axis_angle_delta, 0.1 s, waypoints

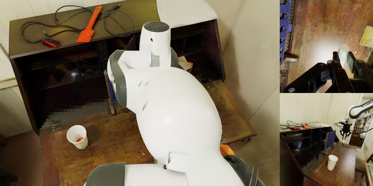R 423 -190 207, -3 4 -100, -98 -21 2, 19. Camera -4 4 908, 55 -20 -81, -34 -94 0

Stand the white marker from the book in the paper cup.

position: 1.3 7.2 1.7; rotation: -0.45 -0.26 0.86 13.8; gripper: 0.0
